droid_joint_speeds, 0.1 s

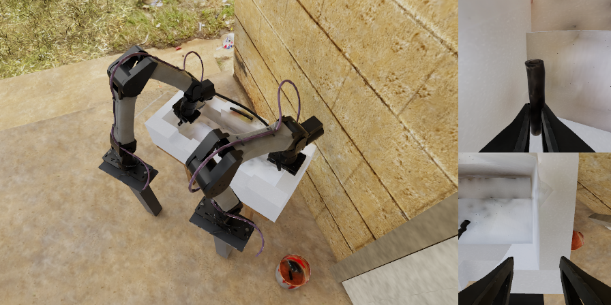R joints -27 78 56 -59 -4 -22, 231 -314 578, 18 -1 -98, -9 -100 -1, 49. L joints -20 111 62 -48 -19 -16, 291 162 459, -1 34 -94, -10 -93 -34, 11. Camera -252 -374 1401, 45 26 -85, 50 -87 0

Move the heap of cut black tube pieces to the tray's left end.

[0.00, 0.00, 0.00, 0.00, 0.00, 0.00, 0.44, 0.01, 0.15, -0.19, 0.34, 0.00, 0.01, 0.92]
